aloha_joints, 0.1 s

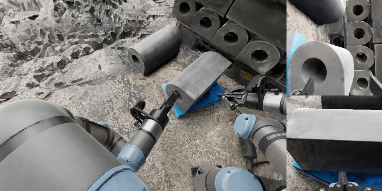R joints -108 -74 -149 -21 128 -52, 343 -382 164, 52 49 -70, 68 -73 0, 1. L joints -132 -116 -141 62 94 -86, 334 -156 194, 76 -60 -26, 14 -23 96, 87. Camera 67 11 755, 45 -7 -89, -8 -100 4
[-2.309, -2.032, -2.465, 1.089, 1.637, -1.502, 1.00, -1.885, -1.295, -2.604, -0.368, 2.242, -0.913, 0.01]

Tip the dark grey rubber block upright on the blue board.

[-2.325, -2.070, -2.441, 1.116, 1.656, -1.518, 1.00, -1.884, -1.323, -2.616, -0.324, 2.246, -0.919, 0.02]
